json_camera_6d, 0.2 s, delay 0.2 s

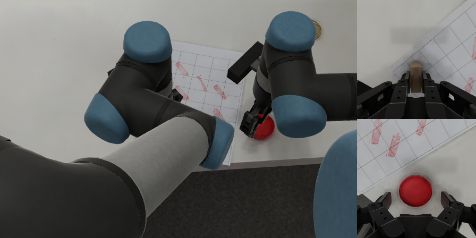R 178 0 1013, -1 49 87, 67 -65 37, 83. L -49 18 1007, 0 49 87, 79 -54 30, 17. Camera 919, 0 -49 -87
{"right": {"position": [0.178, 0.000, 1.013], "rotation": [-0.746, -0.584, 0.320, 0.666, -0.648, 0.370], "gripper": 0.083}, "left": {"position": [-0.049, 0.018, 1.007], "rotation": [-0.619, -0.684, 0.387, 0.786, -0.539, 0.303], "gripper": 0.017}}

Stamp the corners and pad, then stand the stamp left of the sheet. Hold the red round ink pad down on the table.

{"right": {"position": [0.176, 0.001, 1.014], "rotation": [-0.746, -0.582, 0.324, 0.666, -0.648, 0.369], "gripper": 0.083}, "left": {"position": [-0.051, 0.019, 1.007], "rotation": [-0.618, -0.684, 0.388, 0.786, -0.538, 0.304], "gripper": 0.005}}
